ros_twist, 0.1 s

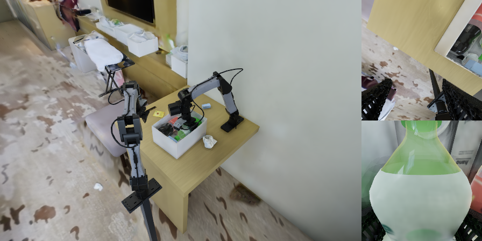R 112 -55 95, -19 0 -98, 98 5 -19, 90. L 293 190 220, 12 -9 -99, -86 -51 -6, 93. Camera -546 628 1040, 54 -51 -67, -68 -73 0

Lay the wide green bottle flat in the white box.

right_twist: {linear: {x: 0.000, y: 0.000, z: 0.000}, angular: {x: 0.00, y: 0.00, z: 0.00}}
right_gripper: {position: 0.094}
left_twist: {linear: {x: 0.000, y: 0.000, z: 0.000}, angular: {x: 0.00, y: 0.00, z: 0.00}}
left_gripper: {position: 0.094}
